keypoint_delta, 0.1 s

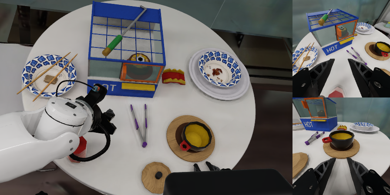R 341 833 294, -20 43 88, 98 0 22, 30. L 10 692 394, 32 66 68, 90 2 -44, 36. Camera 856, 16 83 53, 98 -19 0

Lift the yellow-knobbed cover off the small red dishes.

R500500500496500499505500501 L470510479510505484516506493
